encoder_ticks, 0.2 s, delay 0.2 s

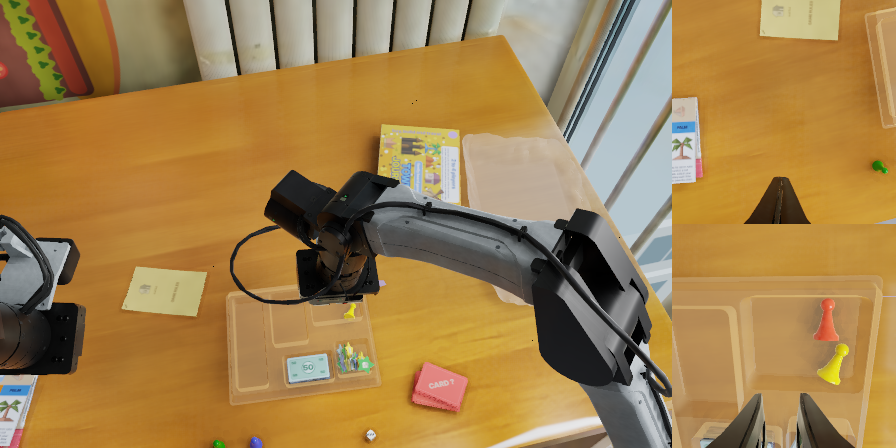R joints 41 126 106 -60 1 48, 354 -6 69, 14 9 -99, -12 -99 -11, 18. L joints 3 78 79 -70 6 17, 295 304 221, 35 -9 -93, -27 -96 0, 0. Camera -34 85 835, 54 -14 -83, -25 -97 0
2520,3487,3255,1362,2065,2599,18,2079,2939,2946,1247,2122,2244,0

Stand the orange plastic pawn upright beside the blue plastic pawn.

2445,3605,3429,1226,1957,2531,17,2079,2939,2946,1247,2122,2244,0
